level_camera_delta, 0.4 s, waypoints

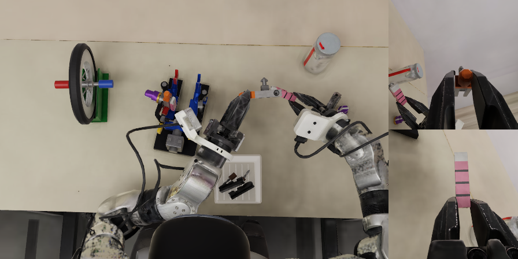R 208 838 277, -56 42 71, 38 -63 68, 12. L 86 707 238, 50 -11 86, 19 -96 -23, 12. Camera 938, 0 97 25, 100 0 0

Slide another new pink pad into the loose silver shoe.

R514450489558489491488 L500500500500500500488
